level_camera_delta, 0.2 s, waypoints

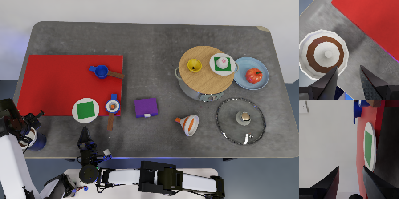R -228 848 216, -20 0 98, -3 100 -1, 31. L -432 809 213, -23 94 26, 73 0 68, 29. Camera 993, 3 92 38, 100 -3 0

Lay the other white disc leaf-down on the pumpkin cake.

R498511499500502497501 L500500500500500500499
